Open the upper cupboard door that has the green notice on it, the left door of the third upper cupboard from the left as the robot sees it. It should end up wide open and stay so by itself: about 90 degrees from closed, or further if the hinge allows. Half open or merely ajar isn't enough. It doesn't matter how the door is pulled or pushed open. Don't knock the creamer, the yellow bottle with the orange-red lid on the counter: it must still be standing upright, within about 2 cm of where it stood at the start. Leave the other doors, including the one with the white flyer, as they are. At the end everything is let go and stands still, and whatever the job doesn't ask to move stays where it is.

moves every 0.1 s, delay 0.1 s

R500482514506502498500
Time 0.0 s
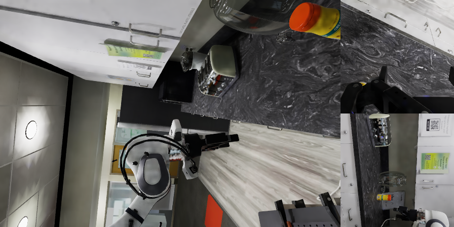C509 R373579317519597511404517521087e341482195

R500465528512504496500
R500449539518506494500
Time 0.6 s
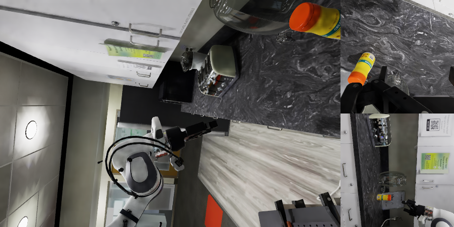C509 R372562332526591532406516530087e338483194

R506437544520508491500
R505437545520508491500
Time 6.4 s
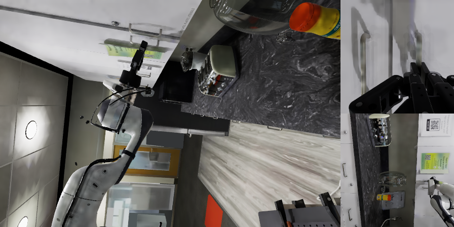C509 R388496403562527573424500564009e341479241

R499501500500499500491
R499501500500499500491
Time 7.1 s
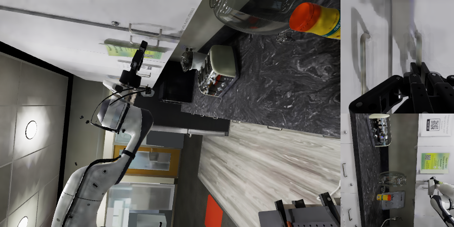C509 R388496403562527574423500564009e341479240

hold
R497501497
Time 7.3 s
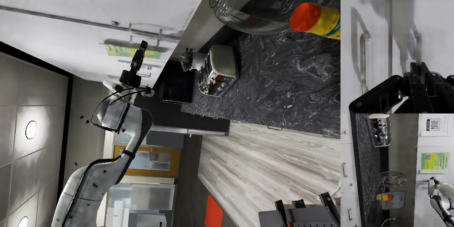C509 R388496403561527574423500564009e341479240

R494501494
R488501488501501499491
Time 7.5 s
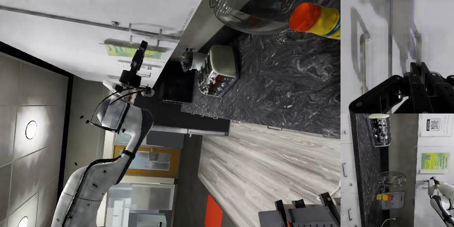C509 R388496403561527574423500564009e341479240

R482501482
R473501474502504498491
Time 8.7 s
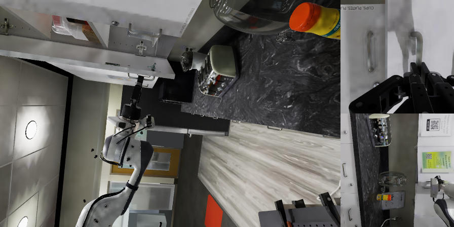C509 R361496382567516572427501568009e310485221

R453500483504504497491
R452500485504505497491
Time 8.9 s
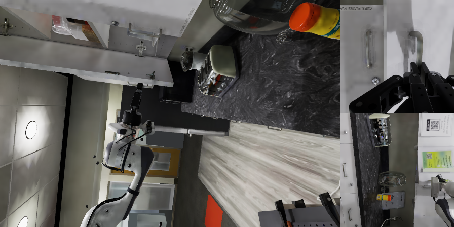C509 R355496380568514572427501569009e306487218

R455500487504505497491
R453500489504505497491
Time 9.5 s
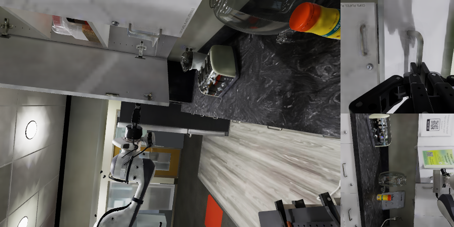C509 R334496374571506570429501571009e298493212

R457500498504506497491
R456500500504507497491
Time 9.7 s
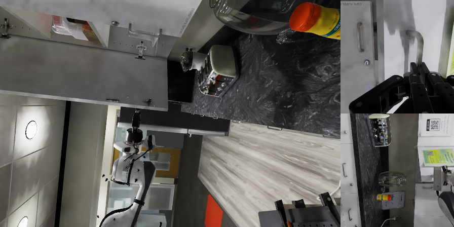C509 R327496374571504570430501571009e296495211

R456500502504507497491
R459500502504507497492
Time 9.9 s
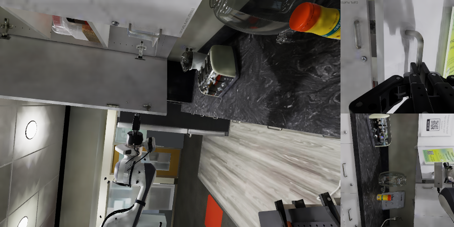C509 R320496374572501570430501572009e294497212

R457500505504507497491
R455499507504507497492
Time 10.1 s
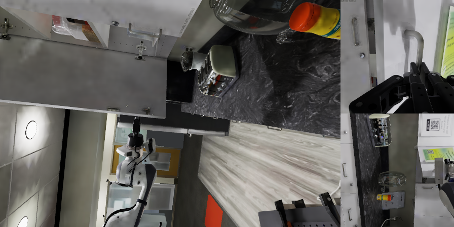C509 R314496374573499569431501573009e291498213

R456499508504507497491
R454499511504506496492
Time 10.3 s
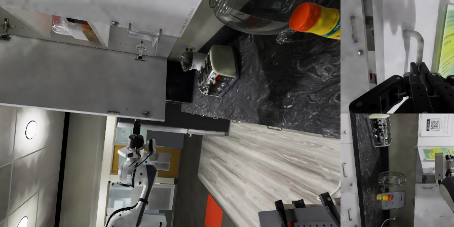C509 R308496375574497567433501574009e289501216

R452499513503506496492
R455499513503506496492
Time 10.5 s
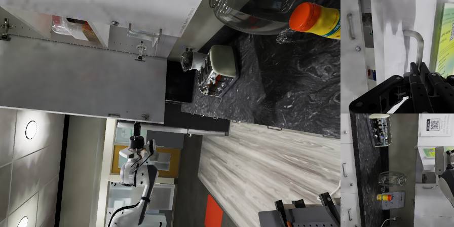C509 R301496377575494566434500575009e286503218

R454499516503507496492
R453499519503507496492
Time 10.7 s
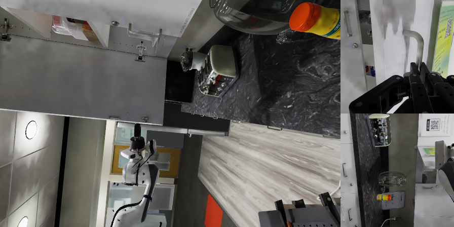C509 R295496379575491565434500576009e283506222

R455499520502507496492
R453499523502506496492
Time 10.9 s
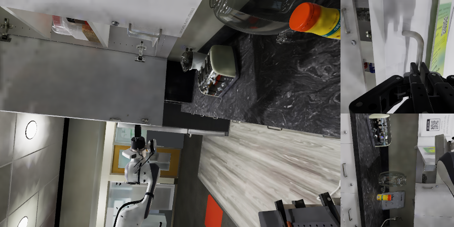C509 R289496381576489564436500577009e280510226

R455500525502506496492
R458500525502506496492
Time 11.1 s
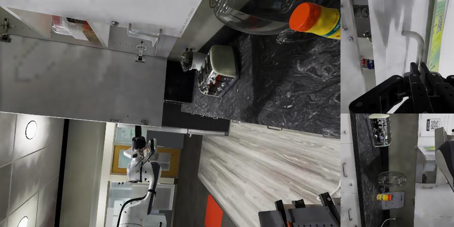C509 R283496384577486562437500578009e278514232

R468500519501505497492
R473500518501504498492
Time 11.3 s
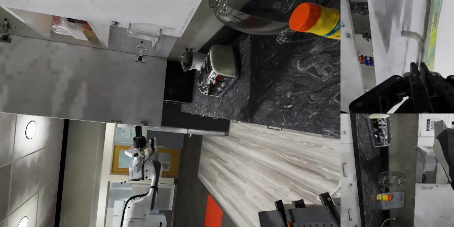C509 R278496387578483561438500579009e276518237

R477500516500504499492
R480500515500504500492
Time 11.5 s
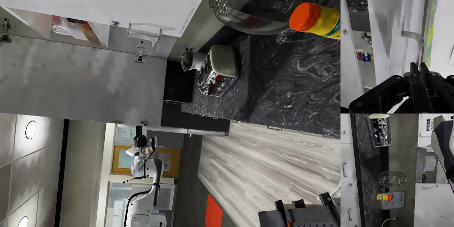C509 R274495389578481560439500579009e275522242

R482500514500504500492
R484500512500503500492
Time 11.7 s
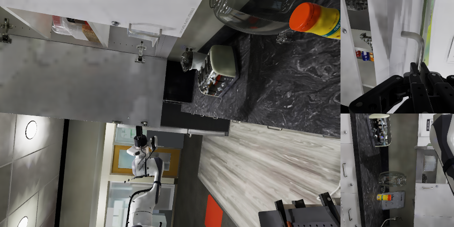C509 R272495391578480559440500580009e275524246

R486500511499503500492
R488501509499503501492
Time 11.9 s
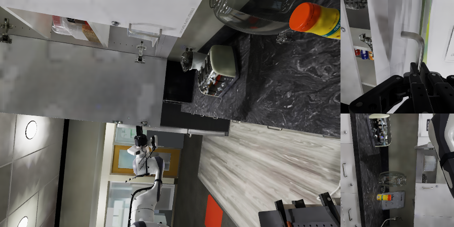C509 R269495393578479559440500580009e276526249

R489501508499503501492
R490501508499503501492
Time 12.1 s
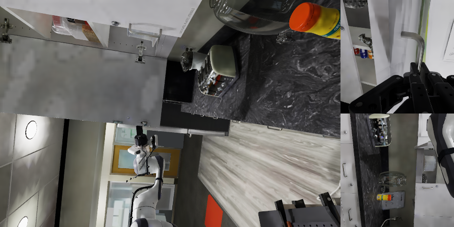C509 R268495394578478558441500580009e276528252

R491501507
R493501505
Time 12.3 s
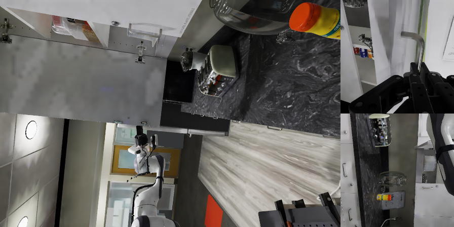C509 R267495395579478558441500581009e276529254

R495501504
R497501502498502502492
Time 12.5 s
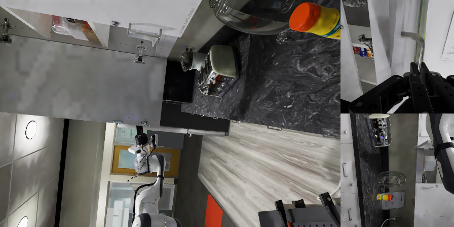C509 R266495395579477557441500581009e277530256

R498501501498502502492
R498501500498502502492
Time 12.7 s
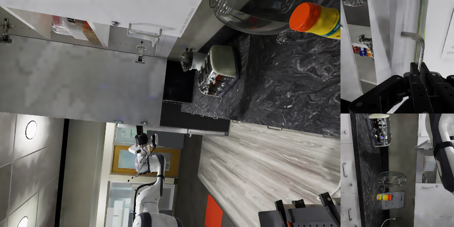C509 R266495396579477557441501581009e277530257

R498501500498502502514
R497501499499501502513
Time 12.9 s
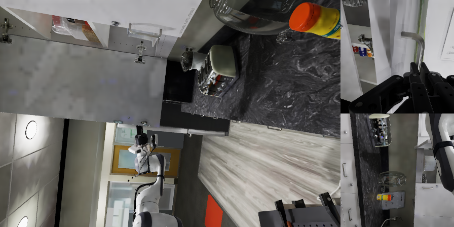C509 R266495396579477557442501581009e277531258

R495502497499500502513
R491501495500499501505
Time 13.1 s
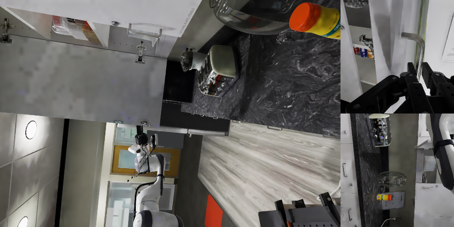C509 R266496396580479556442501582019e278531259

R487502492
R485503489500497501500
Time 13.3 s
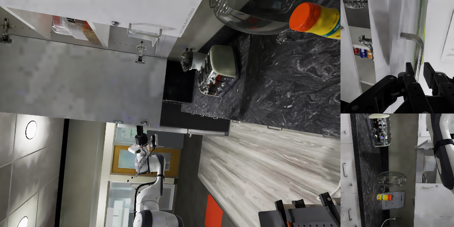C509 R265496396580479557442501582022e278531259

R478505483500493501500e489493470
R474506479500490501500
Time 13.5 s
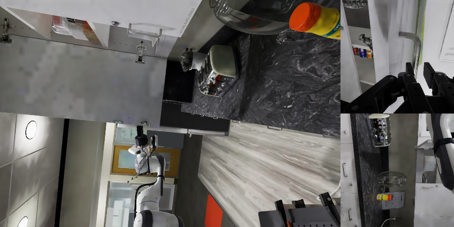C509 R263496395579479558441501581022e277531258

R478505480500490501500
R484504480501490502500
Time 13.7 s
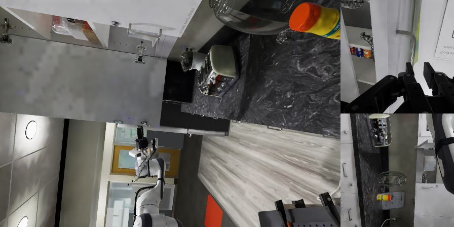C509 R258498392577479561438502579022e276531254

R490502484501491502500
R494501487501491502500
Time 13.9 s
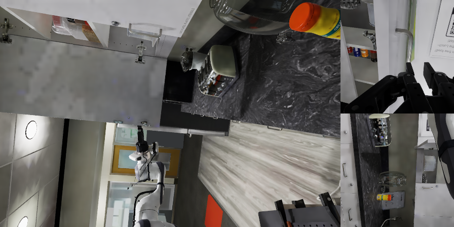C509 R254499389574479564435502576022e274530249

R496501489501492501500
R497501490501493501500
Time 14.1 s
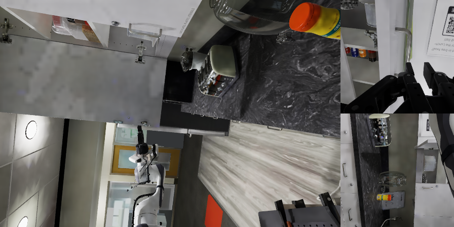C509 R253499387572479566433502574022e273529245

R497501491501493501500
R497501492502493502500
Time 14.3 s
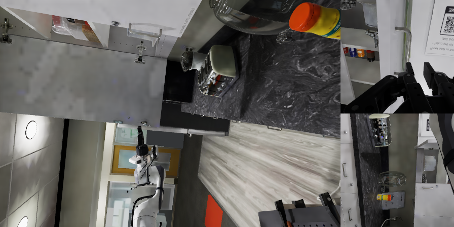C509 R252499386571479567432502573022e273528243

R497501492502493502500
R497501492501494502500
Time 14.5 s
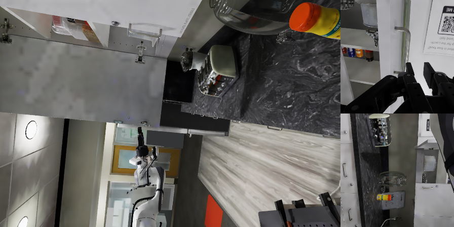C509 R251500385570479569430502572022e272528241

R499500494501495501500
R501499496501496501500
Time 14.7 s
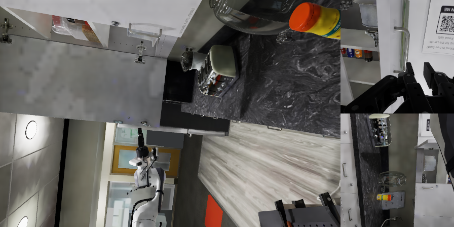C509 R250500384569479569429502571022e272527239

R502499498501496501500
R503499499501496501500
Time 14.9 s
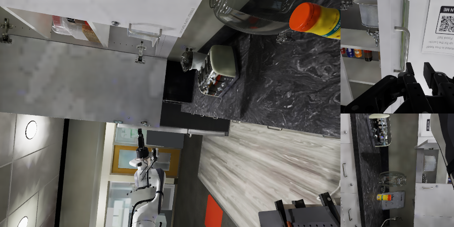C509 R250500383569479570429502570022e272527238

R503498498501496502500
R502498498501496502500
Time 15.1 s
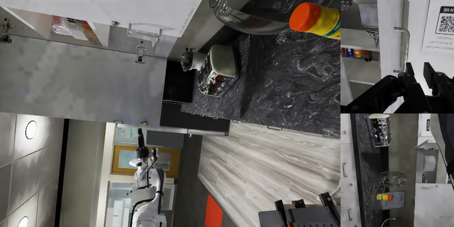C509 R250500384568479570429502570022e272527238

R503499497501497502500
R503501498
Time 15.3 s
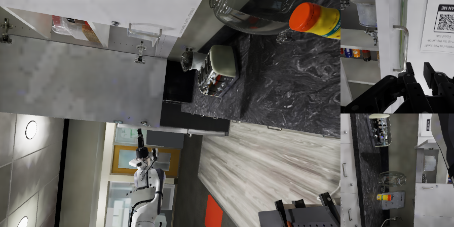C509 R250499383567479571427501569022e272526237

R503502500
R502502501
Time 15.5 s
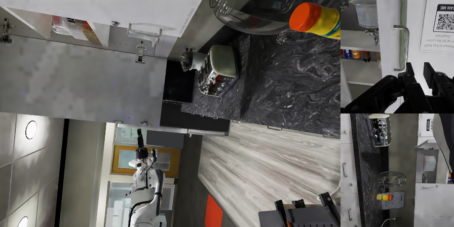C509 R250499383566480572426500568022e272525235

R501501502
hold
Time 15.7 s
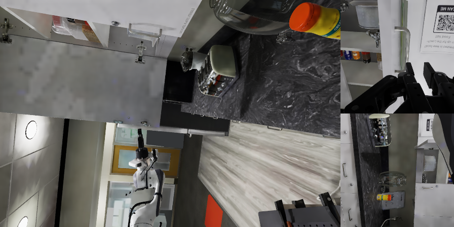C509 R251500383566480572426500568022e272525235

hold
hold
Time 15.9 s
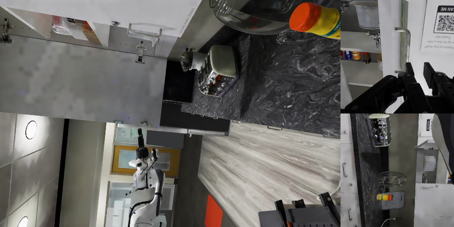C509 R251500383566480572426500568022e272525235

hold
hold
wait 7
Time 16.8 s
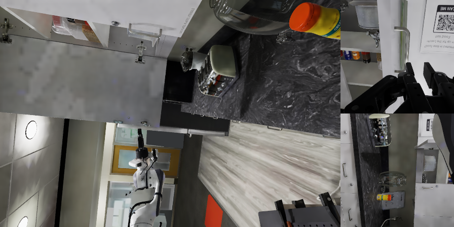C509 R250500383566480572426500568022e272525235

hold
hold
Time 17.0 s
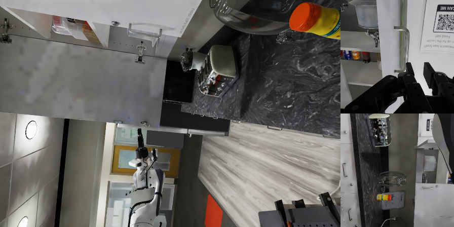C509 R250500383566480572426500568022e272525235

hold
hold
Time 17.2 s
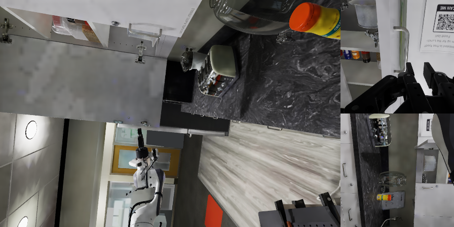C509 R250500383566479572426500568022e272525235

hold
hold
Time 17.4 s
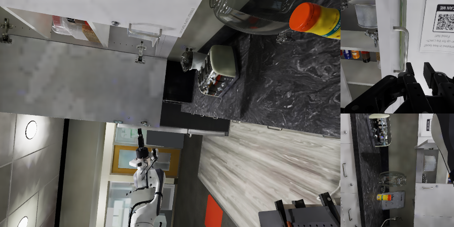C509 R250500383566479572426500568022e272525235

hold
hold
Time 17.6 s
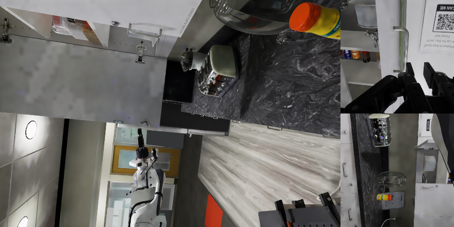C509 R250500383566479572426500568022e272525235

hold
hold
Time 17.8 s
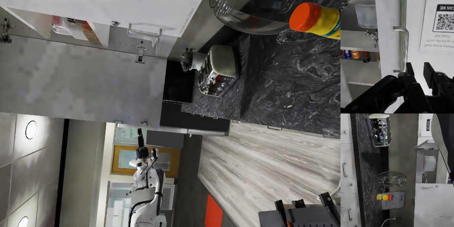C509 R250500383566479572426500568022e272525235

hold
hold
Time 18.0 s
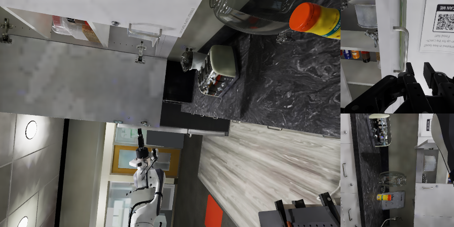C509 R250500383566479572426500568022e272525235

hold
hold
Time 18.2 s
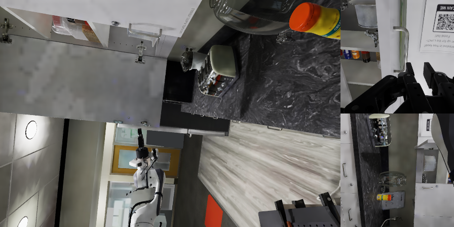C509 R250500383566479572426500568022e272525235

hold
hold
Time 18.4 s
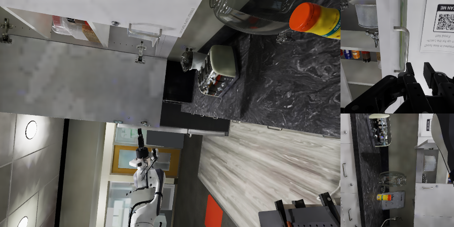C509 R250500383566479572426500568022e272525235

done
